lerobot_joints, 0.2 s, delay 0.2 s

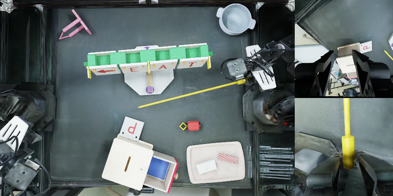R joints -58 -26 52 15 75 -73, 97 -348 112, -29 8 -95, 94 20 -27, 16. L joints -33 -38 22 0 91 -1, -99 306 292, -14 -19 -97, 83 -55 -1, 31. Camera 4 -9 862, 4 1 -100, 0 -100 -1
{"right_j1.pos": -57.6, "right_j2.pos": -26.0, "right_j3.pos": 51.7, "right_j4.pos": 14.9, "right_j5.pos": 75.2, "right_j6.pos": -72.6, "right_grip.pos": 27, "left_j1.pos": -33.3, "left_j2.pos": -38.1, "left_j3.pos": 22.5, "left_j4.pos": 0.0, "left_j5.pos": 91.1, "left_j6.pos": -1.1, "left_grip.pos": 51}

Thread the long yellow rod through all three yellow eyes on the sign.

{"right_j1.pos": -82.3, "right_j2.pos": -17.5, "right_j3.pos": 43.3, "right_j4.pos": 5.4, "right_j5.pos": 92.0, "right_j6.pos": -88.3, "right_grip.pos": 0, "left_j1.pos": -33.3, "left_j2.pos": -38.1, "left_j3.pos": 22.5, "left_j4.pos": 0.0, "left_j5.pos": 91.1, "left_j6.pos": -1.1, "left_grip.pos": 52}
